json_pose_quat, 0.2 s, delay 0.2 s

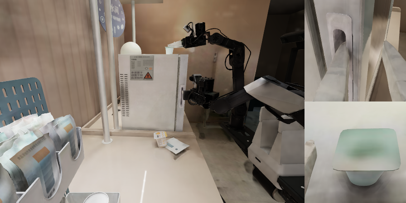R 448 -428 516, 95 -26 -15, -26 -96 0, 97. L 384 -198 266, 24 -97 0, -97 -24 0, 34. Camera 559 550 428, 1 -96 -28, -100 -1 0
{"right": {"position": [0.448, -0.428, 0.516], "rotation": [0.085, 0.752, -0.101, 0.646], "gripper": 0.097}, "left": {"position": [0.384, -0.198, 0.266], "rotation": [0.436, 0.558, -0.433, 0.557], "gripper": 0.034}}

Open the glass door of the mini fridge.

{"right": {"position": [0.410, -0.417, 0.527], "rotation": [0.086, 0.754, -0.101, 0.644], "gripper": 0.098}, "left": {"position": [0.366, -0.199, 0.265], "rotation": [0.436, 0.559, -0.433, 0.556]}}
